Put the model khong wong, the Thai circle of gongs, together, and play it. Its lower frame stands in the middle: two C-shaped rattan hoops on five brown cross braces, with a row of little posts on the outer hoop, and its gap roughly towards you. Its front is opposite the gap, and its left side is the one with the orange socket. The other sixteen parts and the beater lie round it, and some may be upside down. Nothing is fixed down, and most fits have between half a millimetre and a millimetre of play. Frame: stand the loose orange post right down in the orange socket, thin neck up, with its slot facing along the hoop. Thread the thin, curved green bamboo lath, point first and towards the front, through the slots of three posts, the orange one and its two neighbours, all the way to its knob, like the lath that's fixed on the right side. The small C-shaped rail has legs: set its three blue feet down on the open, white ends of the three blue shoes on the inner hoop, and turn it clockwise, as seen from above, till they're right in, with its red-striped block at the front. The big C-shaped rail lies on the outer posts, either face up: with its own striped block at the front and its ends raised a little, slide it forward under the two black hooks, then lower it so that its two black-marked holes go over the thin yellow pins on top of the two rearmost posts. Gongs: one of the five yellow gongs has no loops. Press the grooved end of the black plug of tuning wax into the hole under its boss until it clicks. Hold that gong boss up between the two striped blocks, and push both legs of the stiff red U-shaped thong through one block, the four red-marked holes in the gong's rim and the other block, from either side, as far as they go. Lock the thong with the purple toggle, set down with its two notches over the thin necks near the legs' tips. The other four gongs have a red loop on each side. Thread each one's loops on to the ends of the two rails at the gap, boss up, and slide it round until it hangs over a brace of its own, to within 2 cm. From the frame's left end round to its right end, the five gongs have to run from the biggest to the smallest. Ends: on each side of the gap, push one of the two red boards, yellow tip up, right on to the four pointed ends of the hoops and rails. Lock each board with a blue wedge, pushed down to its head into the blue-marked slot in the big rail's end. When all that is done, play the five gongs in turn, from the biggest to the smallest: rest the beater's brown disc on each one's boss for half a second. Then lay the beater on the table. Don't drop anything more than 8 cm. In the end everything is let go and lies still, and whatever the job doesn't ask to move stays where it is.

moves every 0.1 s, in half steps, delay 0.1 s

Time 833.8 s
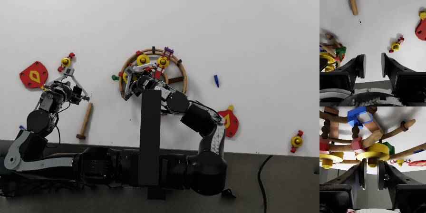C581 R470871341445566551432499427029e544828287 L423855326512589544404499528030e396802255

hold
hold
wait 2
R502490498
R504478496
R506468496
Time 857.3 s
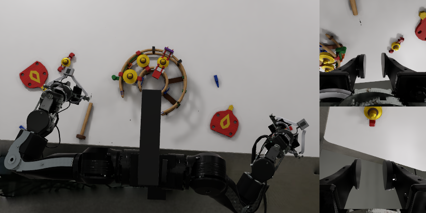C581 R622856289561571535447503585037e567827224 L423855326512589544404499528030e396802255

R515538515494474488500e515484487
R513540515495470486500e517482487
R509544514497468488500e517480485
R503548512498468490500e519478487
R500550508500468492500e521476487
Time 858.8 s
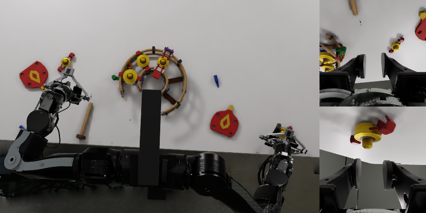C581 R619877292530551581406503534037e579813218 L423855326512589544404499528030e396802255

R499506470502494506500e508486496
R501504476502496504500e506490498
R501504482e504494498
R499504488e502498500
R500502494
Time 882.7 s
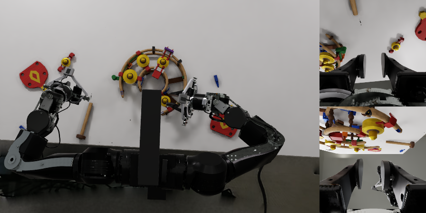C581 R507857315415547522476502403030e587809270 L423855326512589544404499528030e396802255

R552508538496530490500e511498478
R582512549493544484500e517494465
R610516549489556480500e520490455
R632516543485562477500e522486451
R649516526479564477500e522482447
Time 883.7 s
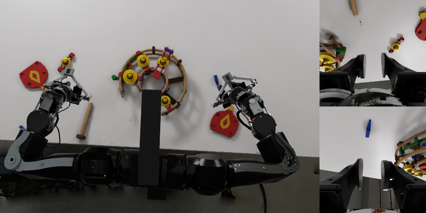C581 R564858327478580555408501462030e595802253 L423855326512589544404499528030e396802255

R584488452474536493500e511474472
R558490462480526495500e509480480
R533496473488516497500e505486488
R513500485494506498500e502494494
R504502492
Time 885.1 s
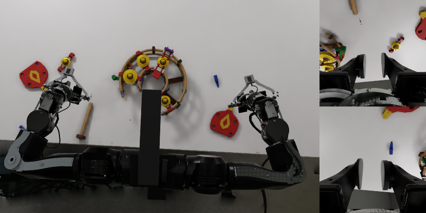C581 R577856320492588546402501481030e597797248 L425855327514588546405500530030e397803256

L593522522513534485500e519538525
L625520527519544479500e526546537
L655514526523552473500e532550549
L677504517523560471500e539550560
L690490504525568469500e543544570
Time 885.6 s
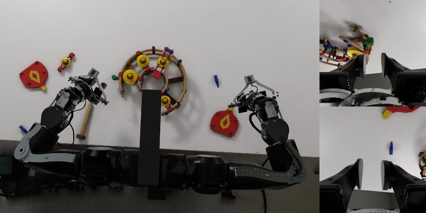C581 R577856320492588546402501481030e597797248 L455860331547576545425507566030e402811265

L694478490525572469500e547536578
L683470470523572473500e549526580
L664466455521572475500e549516580
L636468446517566479500e545508574
L602476450513556485500e541500562
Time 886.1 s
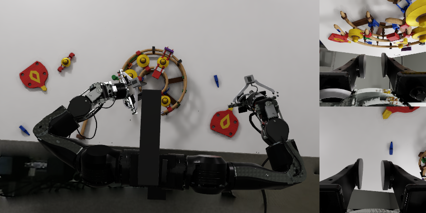C581 R577856320492588546402501481030e597797248 L496855321582555516478505597030e412817280

L572482457510544490500e532498549
L541488474506528496500e521496531
L518494491504512500500e509498516
L506498500
hold
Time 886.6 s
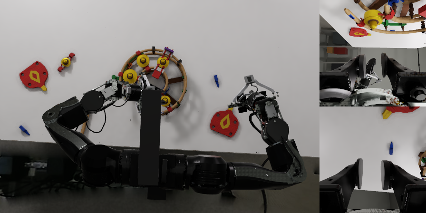C581 R577856320492588546402501481031e597797248 L505852315586551501499500600030e417818288

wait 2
L502520502e506508498
L500558502e516522493
L500574496e518526491
L499550488e512518492
L502516490
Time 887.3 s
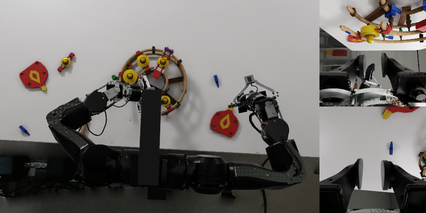C581 R577856320492589546402501481031e597797248 L505862316586551501499500600030e419820287

hold
hold
hold
L500500500500500498493
L500500500500500500493
L500502500500500500495
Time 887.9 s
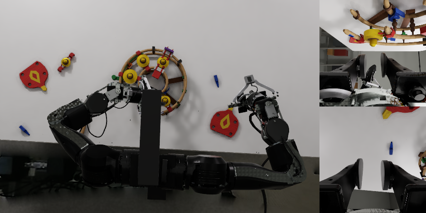C581 R577856320492589546402501481031e597797248 L505862315586551501499500600025e420821287

hold
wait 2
L502506500
L504510500
L504514498
L506514498
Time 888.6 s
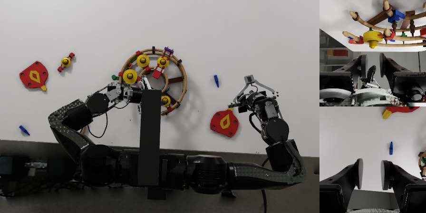C581 R577856320492589546402501481031e597797248 L506864315586551501499499600024e420822287

L504514498
L504512498
L504510498502500502500
L504510496
L504510496
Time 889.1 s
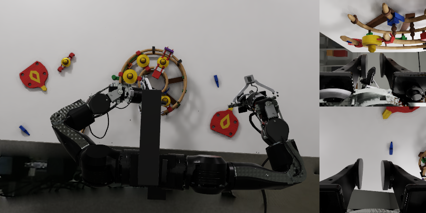C581 R577856320492589546402501481031e597797248 L506866316586551502499498600024e422823287

L502512496
L502510496
L502508496
L502508498
L502508498
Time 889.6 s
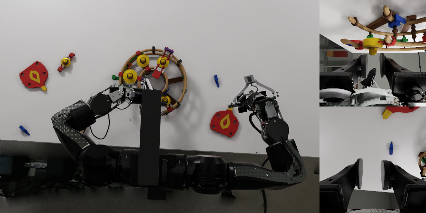C581 R577856320492589546402501481031e597797248 L507867315586551502499498600024e422823286

L502508498
L502508496
L502508496
L502508498
L504508498
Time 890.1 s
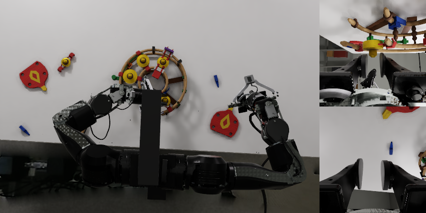C581 R577856320492589546402501481031e597797248 L507869315586551502499498600024e423824286

L504508498
L502508496
L500508496
L500506498
L500504498
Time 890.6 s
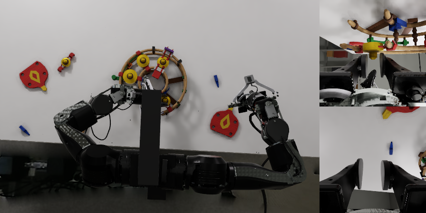C581 R577856320492589546402501481031e597797248 L507870315586551502499499600024e424824286

L502502498502500500476
L502502498502500502476
L500502496500502502484
L500504498500500502484
L500504498500500502484
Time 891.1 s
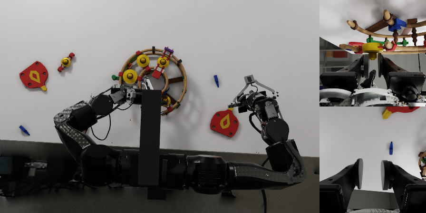C581 R577856320492589546402501481031e597797248 L508870315586551502498498600016e424825286

hold
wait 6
L506500504500490498490
L514498511498478494490
L519498515498470494490
L519498517498468496490
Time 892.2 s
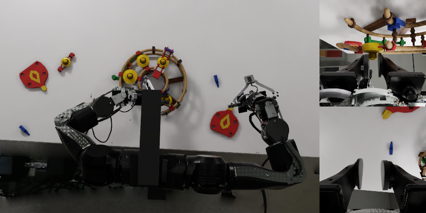C581 R577856320492589546402501481031e597797248 L510870317586550512487498599016e425826284

L519498519498468496490
L517498519500466498490e519528469
L517498521500466498490e521528469
L515500519498468498490
L513498523498468498490
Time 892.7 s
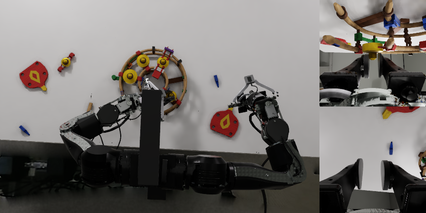C581 R577856320492589546402501481031e597797248 L514870322579550535461498592016e429832279

L513498523500468498490
L513498525500468496490
L511498524498468496490
L507500516498480498490
L505500514498482498490
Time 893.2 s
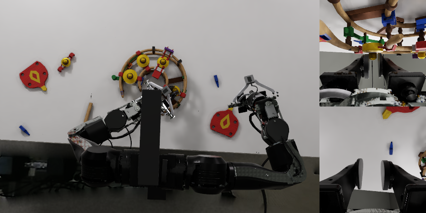C581 R577856320492589546402501481031e597797248 L516870327569550553440498580016e434836275

L503500520500478498490
L503500518500478498490
L503502516498482498490
L501502518498482498490
L501500518498482498490
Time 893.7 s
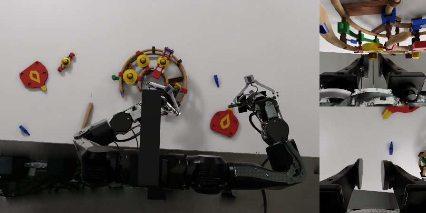C581 R577856320492589546402501481031e597797248 L517870330560549563428498570016e439838274

L501502516498484498490
L501502514498484498490
L499502514500486498490
L499502512500488498490
L499502512498488498490
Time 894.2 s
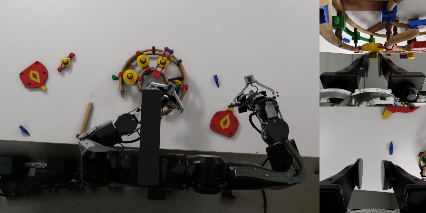C581 R577856320492589546402501481031e597797248 L518870333553549569421498562016e443840273

L499502512498488498490
L499502512498490498490
L498502510500492498490
L498502508500492498490
L496502508498492498490
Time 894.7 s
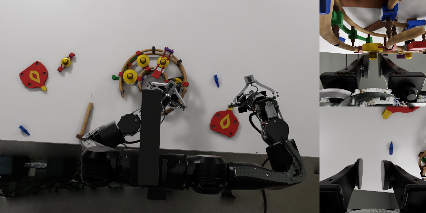C581 R577856320492589546402501481031e597797248 L518870335548549573417497556016e445840273

L496502510498492498490
L496502510498492498490
L496502510500490498490e517506487
L496502510500490498490e517508483
L496502508498490498490
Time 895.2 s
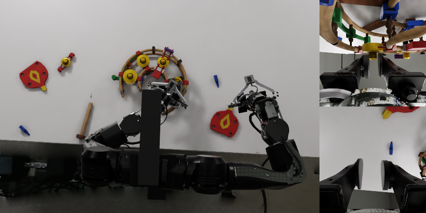C581 R577856320492589546402501481031e597797248 L518870336543549576414497551016e448841272

L496502510498492498490
L496502510498492498490
L496502508498492498490
L496502506
L496502506
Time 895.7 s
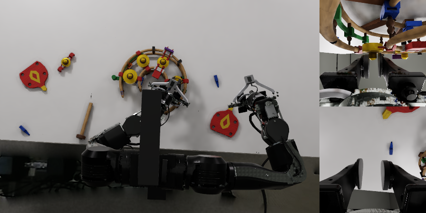C581 R577856320492589546402501481031e597797248 L518870337540549577412498547016e450842271

L496502506
L496502504
L496502504
L496502502
hold
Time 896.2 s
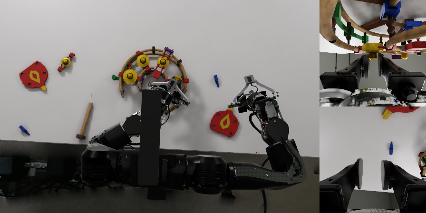C581 R577856320492589546402501481031e597797248 L518870337540549577411499546016e450842271

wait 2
L498502504500496500490
L498500506500494500490
L496502506500492502490
L498502506500492502490
L498500506500492500490e519506485
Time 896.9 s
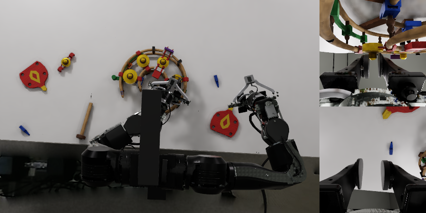C581 R577856320492589546402501481031e597797248 L517870339537549579410499543016e452842270

L498500506500492500490e519506483
L498502502500494500490
L500500502500494500490
L498500502500494500490
L498500504498492500490
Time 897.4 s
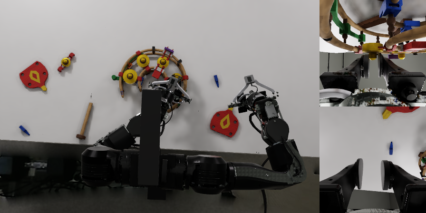C581 R577856320492589546402501481031e597797248 L517870340533549581408499538016e455843268

L496502504498492502490
L496502506500492502490e519504487
L498500506500494500490e519504485
L496502504498492500490
hold
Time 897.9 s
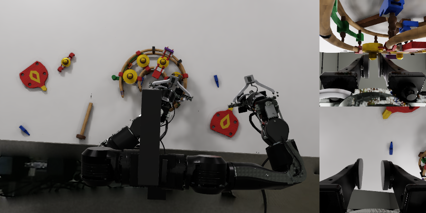C581 R577856320492589546402501481031e597797248 L517870341528549582406499533016e458843267

hold
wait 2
L498502500500498500516
L498500500500498500516
L498500500500500500513
L502492502
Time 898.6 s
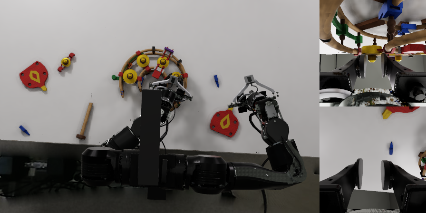C581 R577856320492589546402501481031e597797248 L516871341527550582405499532030e459843266

L504492502
L504494502
L502496502
L500484500
L500472496
L500466494
L498468494
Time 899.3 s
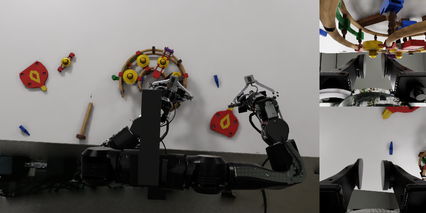C581 R577856320492589546402501481031e597797248 L517867340527551582405500532030e459843266

L500468492
L500468494e503502488
L500466494e505502488
L498478494
L504476496
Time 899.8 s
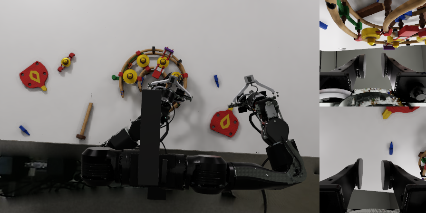C581 R577856320492589546402501481031e597797248 L516860338527551582405499532030e458844266

L502472498
L502464500
L502462502
L502462502504502498500e508500502
L504462502e510500500
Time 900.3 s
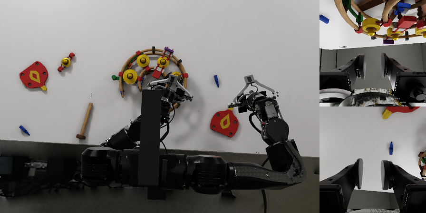C581 R577856320492589546402501481031e597797248 L516854338527551582405498533030e458843266

L502464502
L502476500
L502484502
L502492502
L502494502
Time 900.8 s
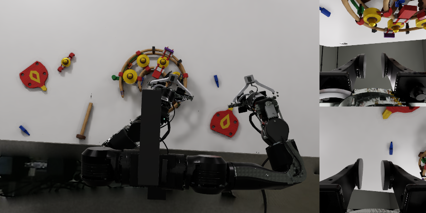C581 R577856320492589546402501481031e597797248 L516850337528550582405499532030e460843267

L502494504
L502494502
L500496502
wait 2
L494500508502498500500e500500500
L477504525502490502500e500500502
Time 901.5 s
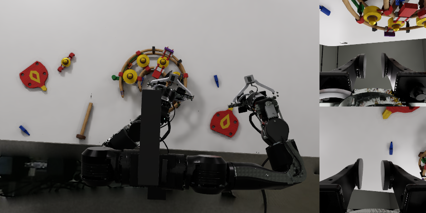C581 R577856320492589546402501481031e597797248 L516849338528550582405499532030e460843267

L450510550504480502500e498498506
L419516573504470502500e496498510
L390522589504462504500e495496514
L364526594504454504500e495496516
L340528591504450504500e495496518
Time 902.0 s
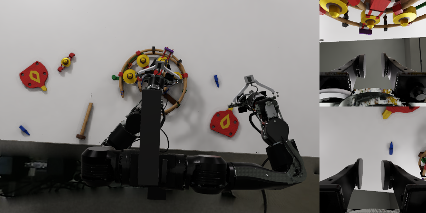C581 R577856320492589546402501481031e597797248 L496852355505546589400497507030e460843269

L317532582504444504500e493494520
L303538564502442504500e491494522
L296542543500442502500e491494522
L295546523500442498500e491494522
L306550500498444496500e493492522
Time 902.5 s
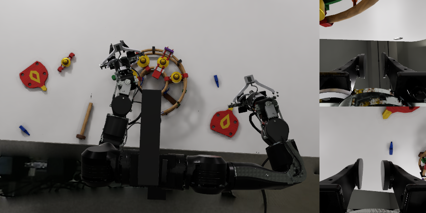C581 R577856320492589546402501481031e597797248 L450861370463544582408496461030e459841274

L323552481498446496500e493492520
L344552466498450494500e493492520
L368552457496456492500e493494518
L392548454496462492500e495494516
L416540459498468494500e495494512
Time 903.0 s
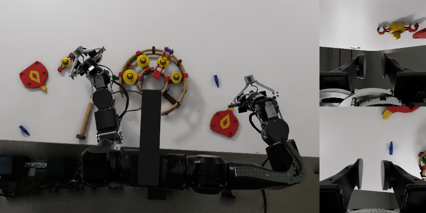C581 R577856320492589546402501481031e597797248 L414873362437548561430499428030e458840278

L443532466498476496500e496496510
L465520477498486498500e496498506
L484508489e498500502
L492502496
L494500500
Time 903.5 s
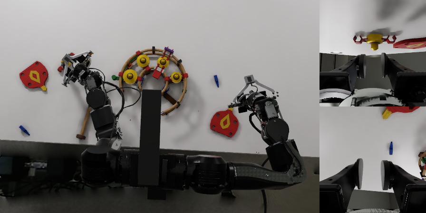C581 R577856320492589546402501481031e597797248 L407878358432551553438500421030e457839280

L494500498
L494500498
L494500498
L496500498
hold
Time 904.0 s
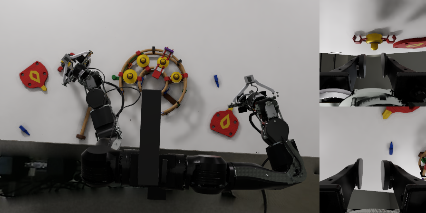C581 R577856320492589546402501481031e597797248 L407878358432550553438500421030e457839280

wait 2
L498504500
L498508500
L498510502
L498510502
L498508504
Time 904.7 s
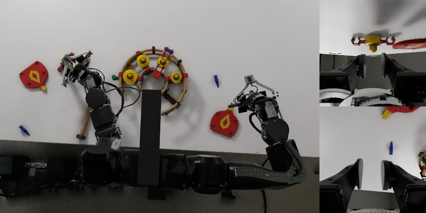C581 R577856320492589546402501481031e597797248 L406879358431550553439499421030e457839281

L498508502
L500508504
L500506504
L500506504
L500504504
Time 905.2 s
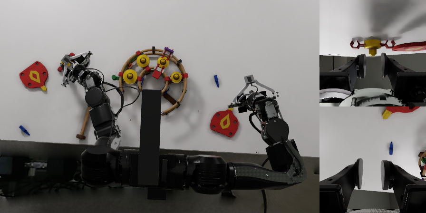C581 R577856320492589546402501481031e597797248 L405881358431550552439499421030e456838282

L500504502
L500504504
L500506504
L500506504
L502504504
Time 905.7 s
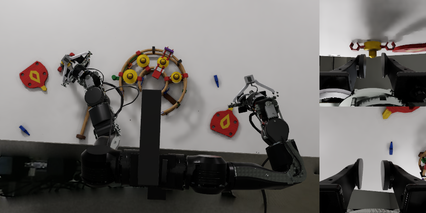C581 R577856320492589546402501481031e597797248 L405882358431550552439499421030e456838283

L500504504
L500506502
L500506502
L502504502
L502500504
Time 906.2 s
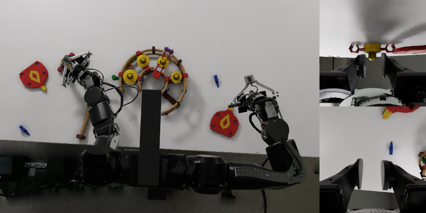C581 R577856320492589546402501481031e597797248 L405883358431550552439499421030e455838283

L502500504
L502500504502502498469
L502500502502502498469
L500500500502500500482
L500502498500500500485
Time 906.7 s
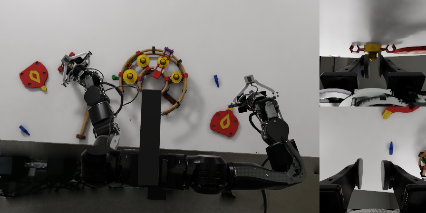C581 R577856320492589546402501481031e597797248 L405883359432550553439500421016e455838283

L500500500500500500485
L500500500500500500485
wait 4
L504488498
L506476496
L508468496
L512468497
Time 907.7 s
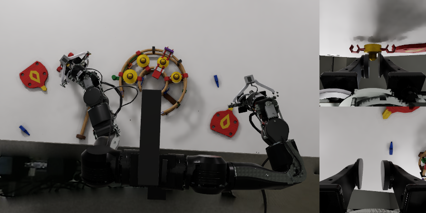C581 R577856320492589546402501481031e597797248 L404880358432551553439501421016e456839281

L512470496
L510468496
L510468496
L512468496
L512468496
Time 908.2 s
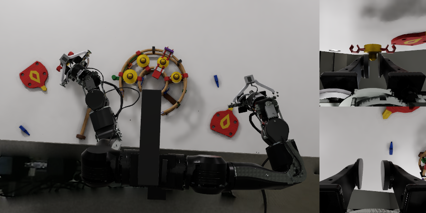C581 R577856320492589546402501481031e597797248 L406873356432551553439500421016e457840278

L510468496
L508478498
L504490500
L504498500
L504498502
